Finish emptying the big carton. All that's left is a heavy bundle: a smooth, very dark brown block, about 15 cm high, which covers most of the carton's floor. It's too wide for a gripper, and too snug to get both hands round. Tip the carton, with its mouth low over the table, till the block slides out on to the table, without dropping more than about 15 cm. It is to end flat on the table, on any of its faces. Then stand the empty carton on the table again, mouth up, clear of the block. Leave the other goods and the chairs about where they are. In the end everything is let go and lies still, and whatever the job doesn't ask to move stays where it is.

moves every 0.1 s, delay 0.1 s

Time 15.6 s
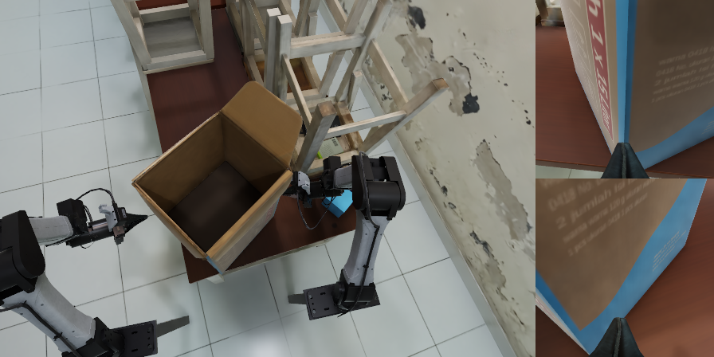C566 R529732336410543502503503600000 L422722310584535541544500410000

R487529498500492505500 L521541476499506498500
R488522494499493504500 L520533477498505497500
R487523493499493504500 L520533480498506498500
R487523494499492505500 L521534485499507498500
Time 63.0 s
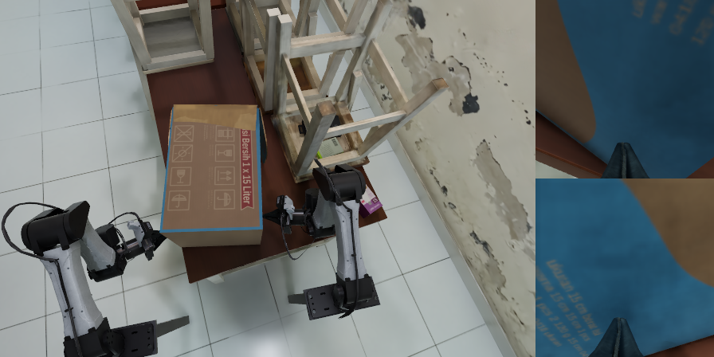C566 R514746319404527507513521597000 L435747304582529550557472423000

R501504492496499500500
R500502495
R500499497
R500498499
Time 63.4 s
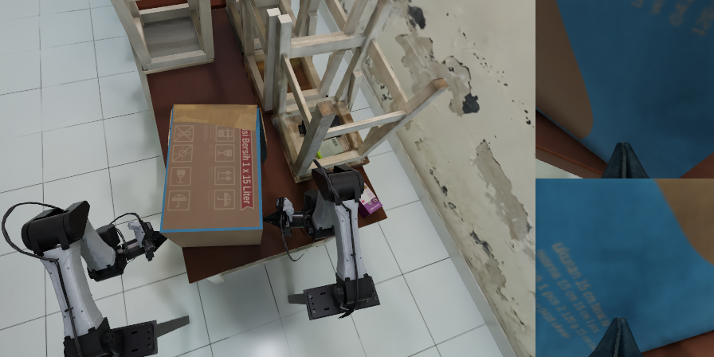C566 R515747317404528506513523597000 L435748304582530549557471423000

R500498499
R500498499
R499498499
R499498500
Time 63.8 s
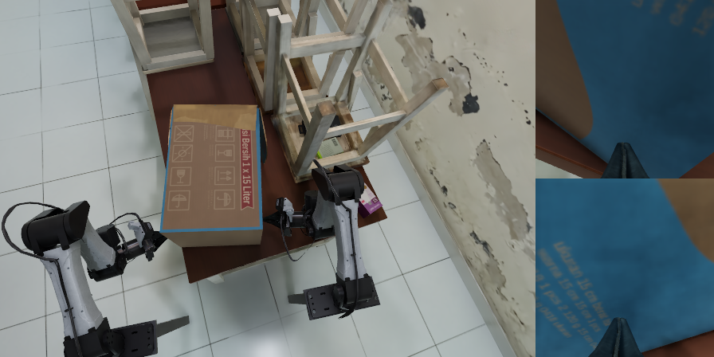C566 R515747317404528505512524596000 L435748304582530549557471423000

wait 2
R498501491496498500500 L503498500499501498500
R497503481492497499500 L506497499498502497500
R495503478493496499500 L509497498498503497500
R494502480495495499500 L511497498498504498500
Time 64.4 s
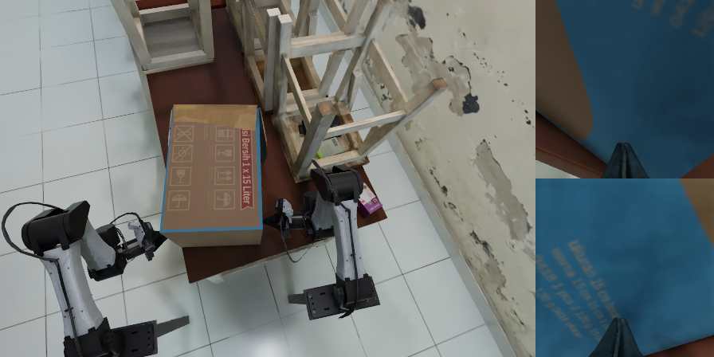C566 R513747313404528501509528596000 L436748304583529548556471422000

R494500489498496500500 L512497497498504497500
R494499494499496500500 L512496496498504497500
R492496494500495502500 L513493494498506495500
R490492493501493504500 L515491492498507493500
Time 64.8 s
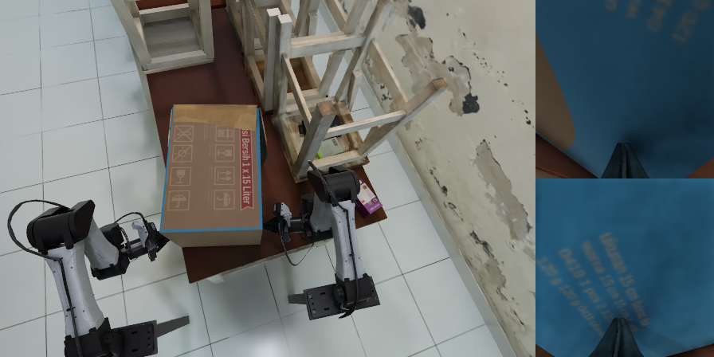C566 R513747311404528499507529595000 L439748303585528544552470420000

R488488493502492506500 L516487489499508492500
R486484490503490508500 L520483486500511489500
R484480487504487510500 L525479482500514487500
R482476484504485512500 L529475478500517484500
R480471481505483514500 L532470473500520481500
R479467479506481516500 L536466468501522478500
R480465475505480517500 L538463463500524477500
R482463473505479518500 L540461458501525476500
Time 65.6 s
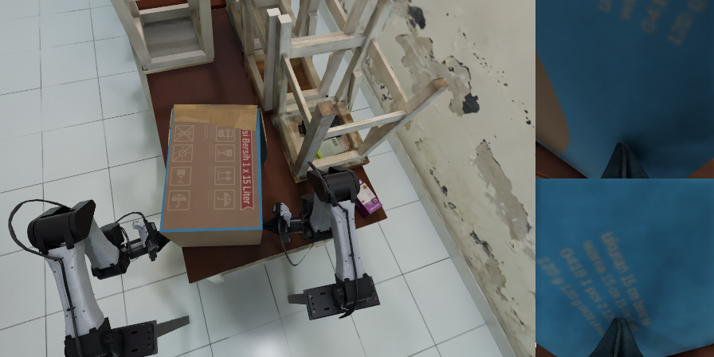C566 R513747311404528499507529595000 L439747303586527544551469420000

R484463470505479518500 L541461455501525477500
R485463468504480518500 L542461451501526477500
R485463469504480518500 L541461452502526477500
R487463468503481518500 L542462450502526478500
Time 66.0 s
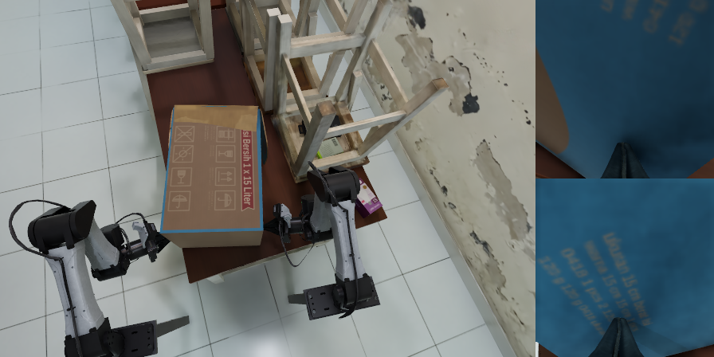C566 R513747309404528498507529596000 L440747301586527544551468420000

R489463467503481518500 L543462449502526479500
R488463468503481518500 L542462450503525479500
R490463468503482518500 L543462449503525479500
R490463468502483518500 L542462450504525480500
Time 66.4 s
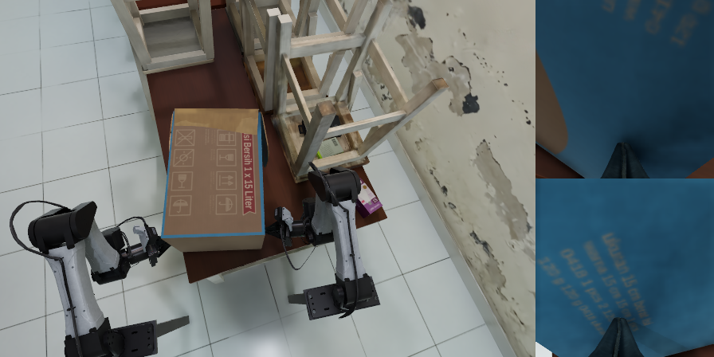C566 R514747306404529497506529595000 L441746297586527543550467420000

R492463466501484518500 L543462449504526480500
R493463465501484518500 L542463447504526481500
R493463464501484518500 L542463447504525481500
R493464464501484518500 L541462448504525481500
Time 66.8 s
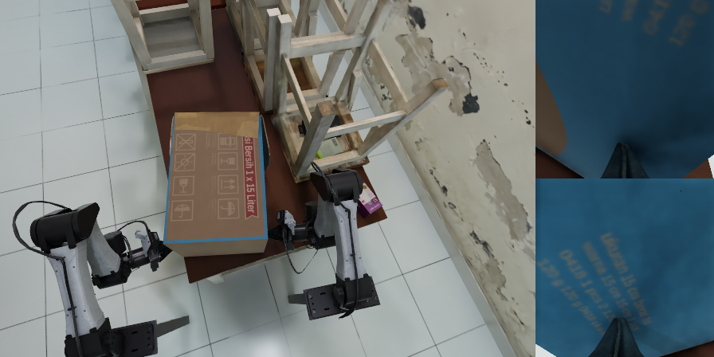C566 R517747302404529498508531595000 L444746293587528540548467418000

R493464464501484518500 L540462449504524481500
R493464464500484519500 L539463451505524482500
R492464465500484519500 L538463453505524482500
R492464465499484519500 L537463455505523481500
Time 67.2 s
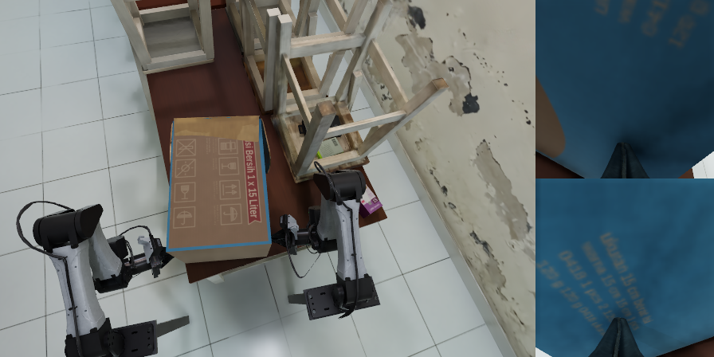C566 R519746300405530499509531594000 L446746288588529537546468417000

R491470471499486516500 L532468464504520484500
R490475476499488513500 L527474470502516487500
R490479482499490511500 L522480478502513490500
R490483486499492508500 L519483482501511492500
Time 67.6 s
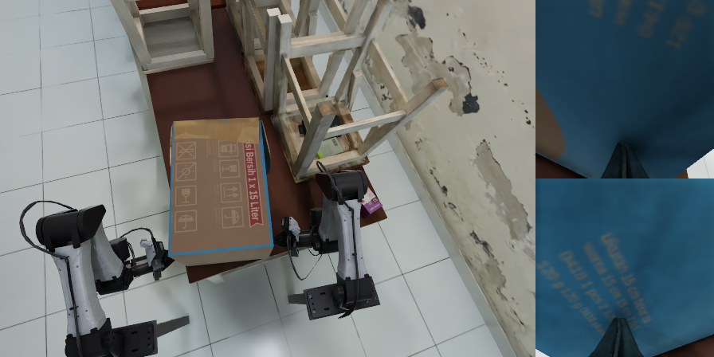C566 R520747298405531500510530595000 L447747286588531535544470416000

R491486488499493507500 L517486485501509493500
R491487490499493506500 L515487488501508494500
R492489492500494505500 L513488490500507495500
R493491494500495504500 L511490491500505496500
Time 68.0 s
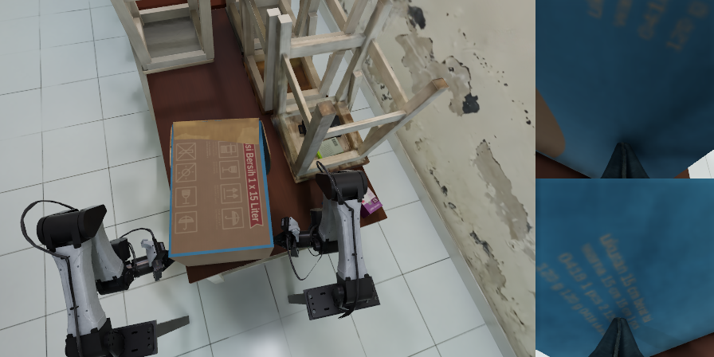C566 R520747298405532500510530595000 L447747286588532535545471416000

R494492497501496503500 L509492493500504497500
R494494499501497502500 L508493494499503498500
R495496501501498501500 L506495496499502499500
R496498502501499500500 L505497497
R496498502 L505496497
R496498502 L505496497
R496498502 L505496497
R496498502 L505496497
R496498502 L505496497
R496498502 L505496497
R496498502 L505496498
R496498502 L505496498
R496498502 L505496498
R496498502 L505496498
R496498502 L505496498
R496498502 L505496498
R496498502 L505496498
R494493496502498503500 L508492495500503496500
R493489490502496507500 L512487493502504493500
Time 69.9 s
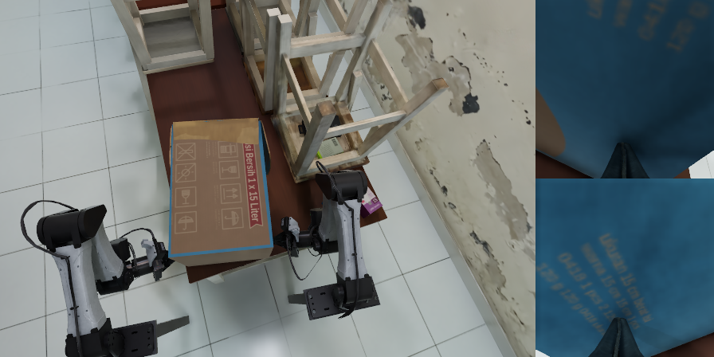C566 R520747298405533500511531594000 L447747286588533535545471416000

R491484487502494510500 L515482490503507490500
R488478484502490513500 L518477488505510487500
R487472482503487516500 L521471486507514485500
R485467479503484519500 L523465483509516482500
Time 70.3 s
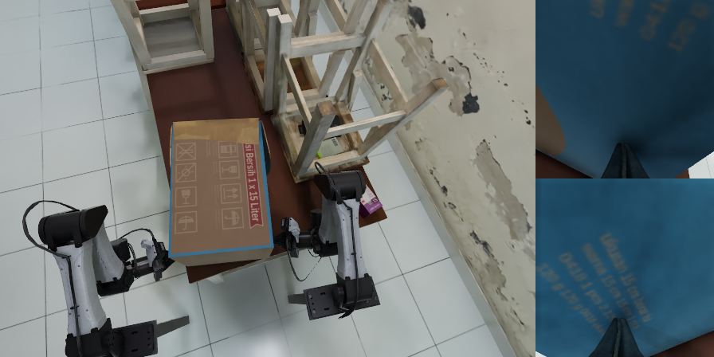C566 R520747298405532502513530595000 L447747286587532536546470417000

R484461476504482522500 L525460481511519480500
R483455473505479526500 L527454479513522477500
R483449471506477528500 L528448477514524475500
R483443470506475530500 L528442476515525473500
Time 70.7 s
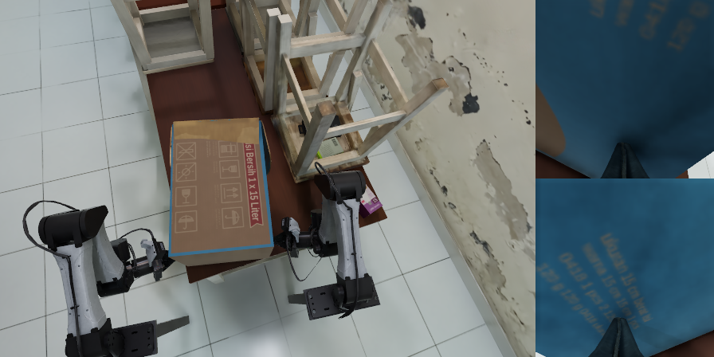C566 R520747298405532503513530594000 L447747286587532537546470417000

R483438471504476530500 L528437477513525473500
R483433471502476529500 L528432477511524473500
R483436471502477528500 L528435477511524475500
R483435471500477528500 L527434477510524475500
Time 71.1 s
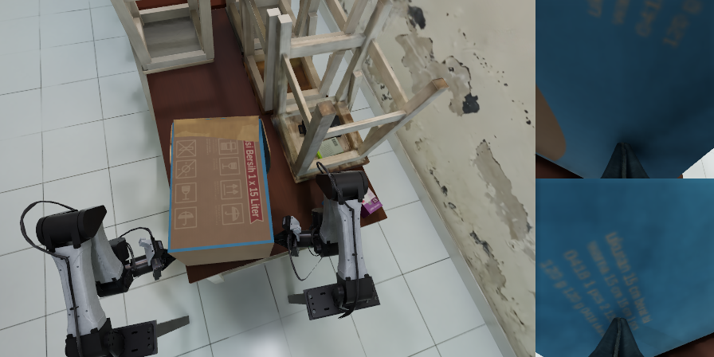C566 R520743300405530504513530594000 L447742287588528538546468417000

R483434471498477527500 L527435477508524476500
R482429472498477527500 L526432477506523477500
R482433471499476527500 L526438476507524478500
R483434471499476526500 L526439475507524479500
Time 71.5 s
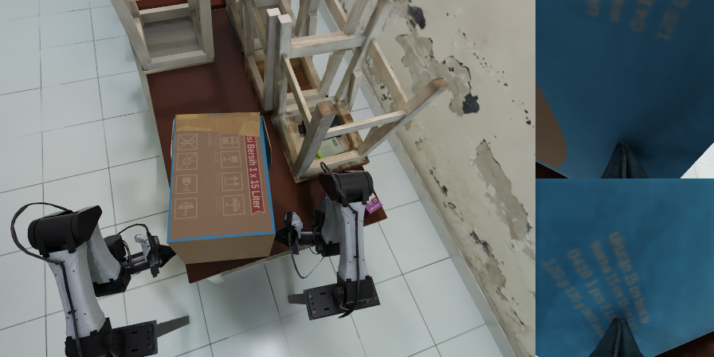C566 R520737301404528506516537592000 L447735289589525539546463419000

R483434472499476525500 L526438476505524479500
R483430474498476524500 L526433478504524479500
R483428475497476524500 L526432479502524478500
R483430476496476522500 L527433479501525479500
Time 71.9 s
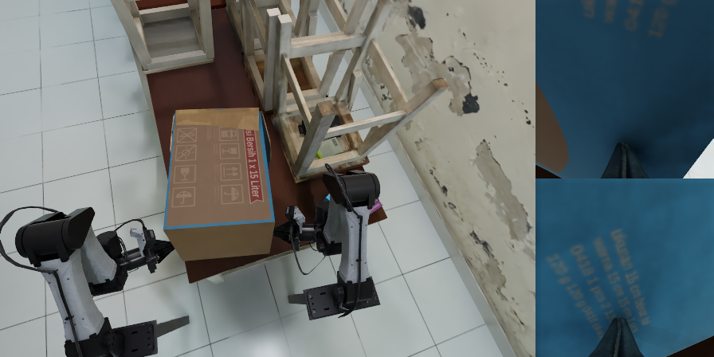C566 R519729304403524507517542589000 L447727293589522541546459421000

R483433476495476521500 L527436479499525479500
R483434477495476519500 L527436479499525481500
R483437477494476518500 L527439479498526482500
R483439477495476517500 L528441479498526483500
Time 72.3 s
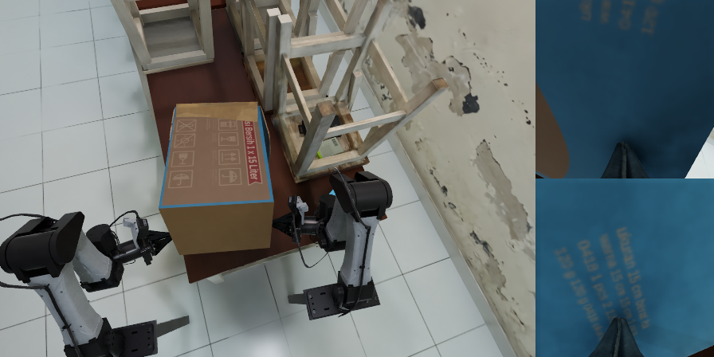C566 R518719308402519508517550585000 L446716298589517543545452425000

R483443477495475515500 L529445478496527484500
R483445476495475514500 L530447478495527484500
R483446478496475513500 L530448480496528485500
R482448479496475513500 L530450480497527486500
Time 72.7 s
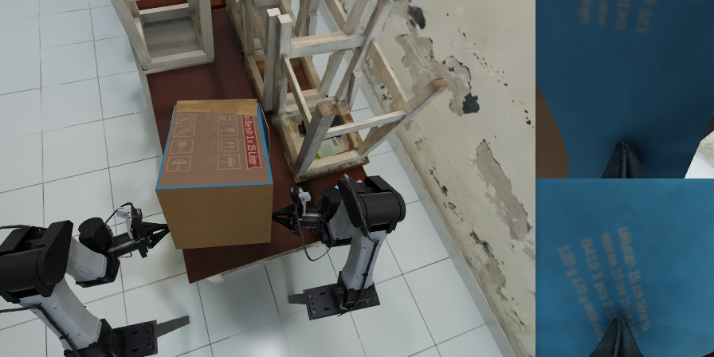C566 R517710312402516508516559579000 L445708301589514543543443430000

R482450479497475513500 L530452481498527487500
R481452479497476512500 L531453481499527488500
R481454481497477511500 L531454483499526490500
R480455483497478510500 L531456485499525491500
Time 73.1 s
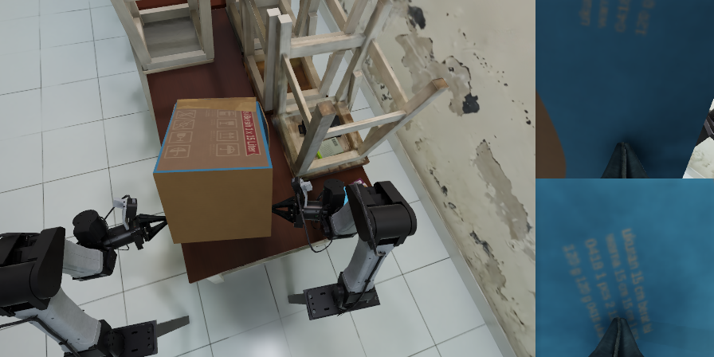C566 R517703315401513507513565575000 L445700305591510541538436433000

R500500500500500500500 L500500500500500500500
R500500500500500500500 L500500500500500500500
R501508493 L504508492
R500505494 L504501496
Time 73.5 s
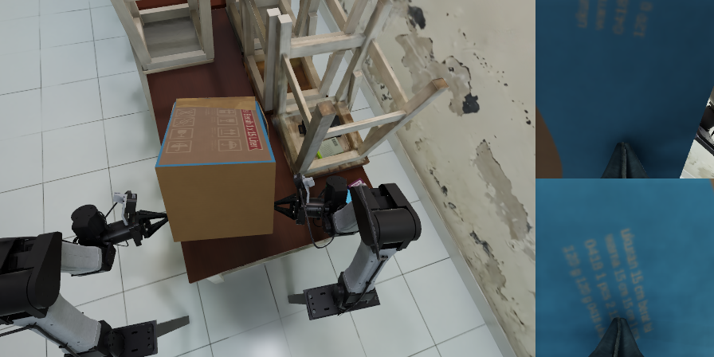C566 R518703316401513507514568572000 L446698305592509537534434433000

R500503496 L504500497503502501500
R500499499504499500500 L503499498503501501500
R499498500505499501500 L503499498503501501500
R499498500505499501500 L503499499503501500500
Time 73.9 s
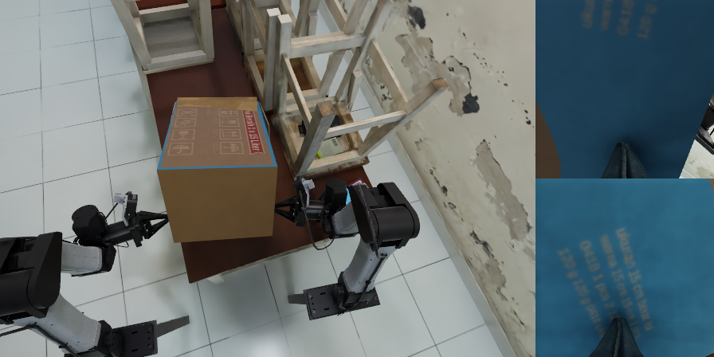C566 R518704315401513507514568572000 L446698304592509537533434433000

R499498500504499501500 L503499499503501500500
R499498501503499500500 L503498499503501500500
R499498501 L503498499
R499498500 L503498499
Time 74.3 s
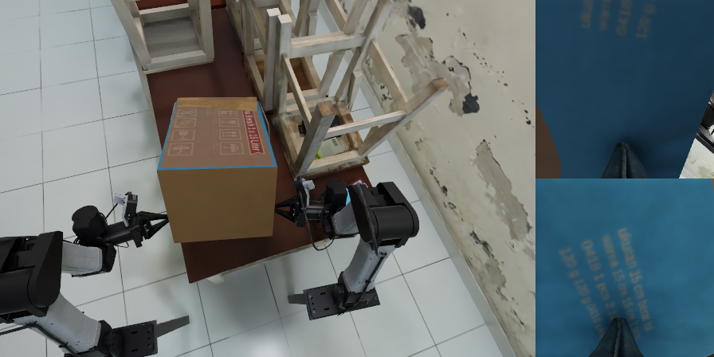C566 R518704315401513507514567573000 L446698304592509537534435432000

R499498501 L503498499
R499498501 L503498499
R499498501 L503498499
R499498500 L503498499
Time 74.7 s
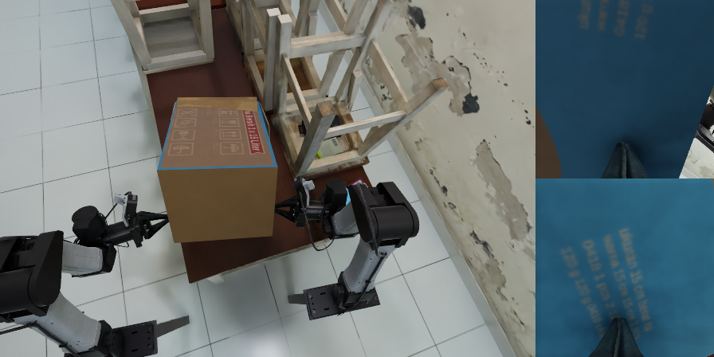C566 R518704315401513507514567573000 L447698304592509537534435431000

R496495497501498501500 L506496497501503500500
R494491494501496502500 L510493495500504500500
R492487492500494503500 L513489493499506499500
R489483489500492503500 L516484492498508498500
R487476491498491504500 L519476495497510497500
R484469493497490505500 L521470497495512496500
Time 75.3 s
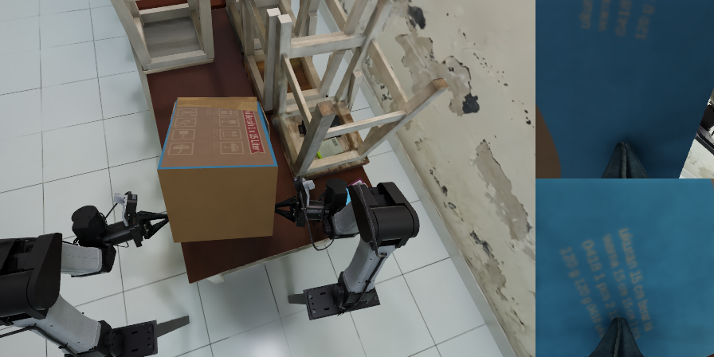C566 R518703315401512508514568572000 L447697304592509537534434433000

R482462499493490505500 L523462505492512495500
R480456504491490505500 L524458509489512494500
R478453508486490505500 L525456513484511492500
R476454509482491505500 L527456513480511491500
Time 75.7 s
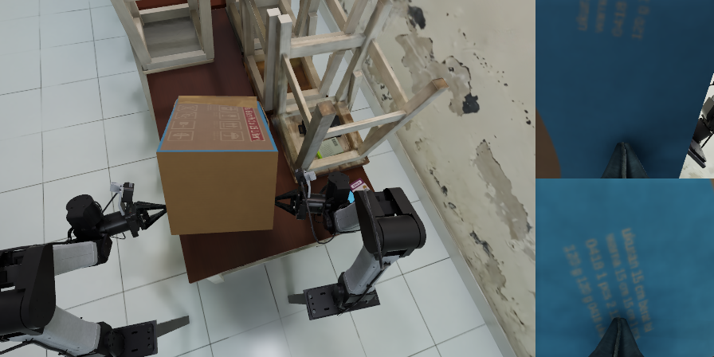C566 R518695321401511509514574566000 L446688312592509538532428438000

R475458509482491504500 L529460512480511491500
R474460507484491503500 L530462510482511492500
R479475490487491502500 L529479491485511494500
R483489473490490502500 L528494472488512495500
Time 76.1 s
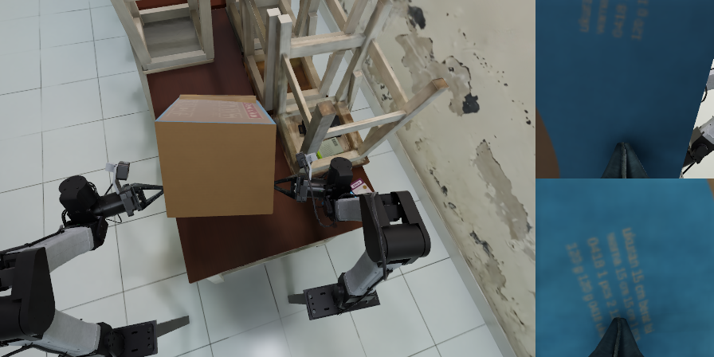C566 R517688329401509511514583555000 L445680321591509540530419450000

R486503460496490501500 L526509456493511497500
R489511453501490500500 L524520449497510499500
R490512455507490500500 L521522451502509501500
R490512458514490500500 L519521456509509503500
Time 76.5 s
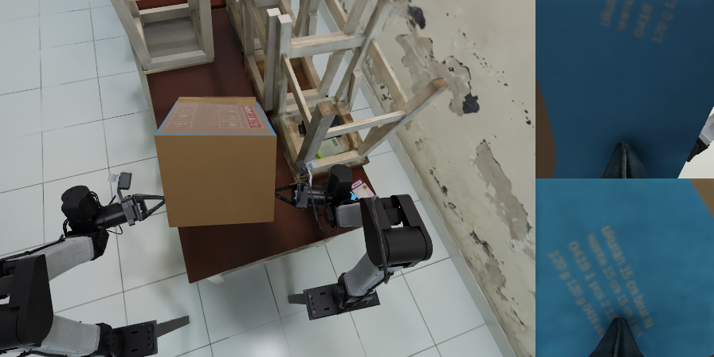C566 R518694320401513511516587547000 L446688310591512539530415457000

R490512460518489500500 L516521460513509505500
R491515460520487500500 L514523461516509506500
R489508468517487501500 L513514470513509504500
R490512469517487501500 L511518472514509504500
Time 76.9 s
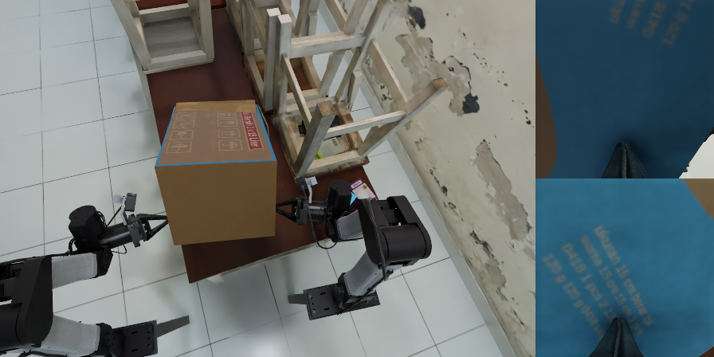C566 R519702312402516512520581555000 L447697301590516540535420451000

R490516469518487501500 L510522472514509504500
R491523465519487500500 L510530467515508505500
R490516471516488501500 L509521474513508503500
R490514474516488501500 L508519478514507504500
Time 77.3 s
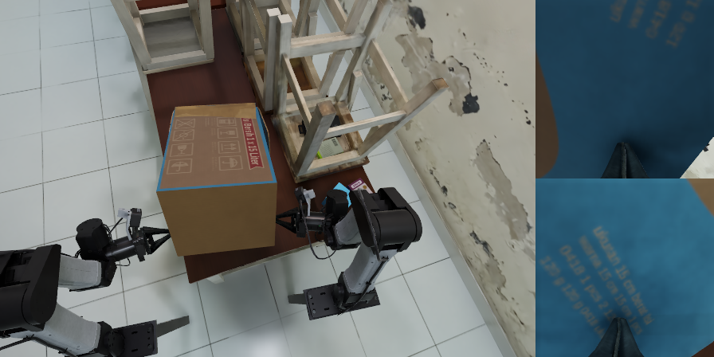C566 R520711306402519510521575563000 L448707293590519539539426445000

R490513477517488502500 L507518480514507504500
R491518475517488501500 L507523478514507505500
R492520474517488501500 L506526477514506505500
R492523475519487500500 L506529478515507506500
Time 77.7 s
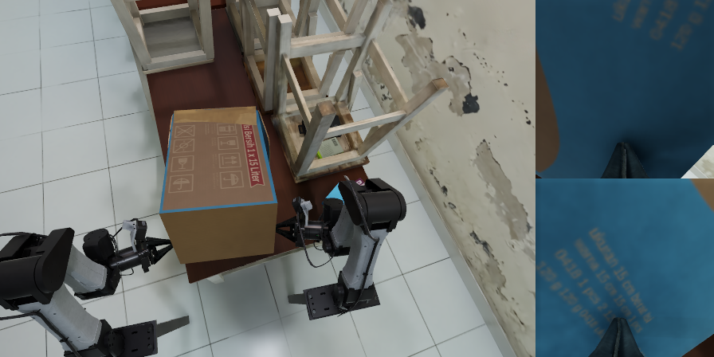C566 R520720301403523509522568570000 L449716288589522539543434439000

R492526476520486499500 L505532478515508507500
R492528477521485498500 L504533481516508509500
R491516481517486501500 L504521487514507506500
R491517484517486502500 L504523488514508506500
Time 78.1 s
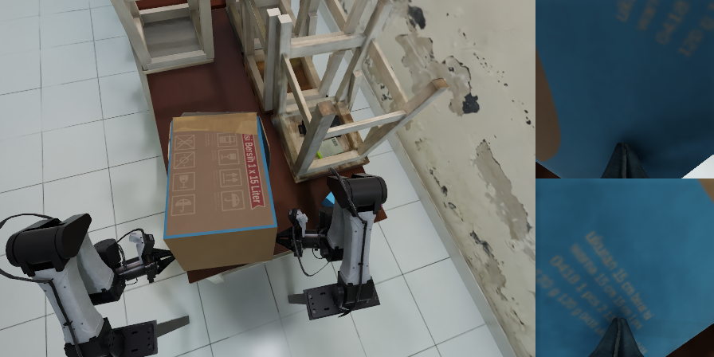C566 R521731296405530506523557579000 L449729282588529538548443433000

R492519486516486502500 L504523490514509505500
R492521487516486503500 L504526490514510504500
R492519489514487503500 L503523491512508503500
R493514489511488504500 L502519493510507502500
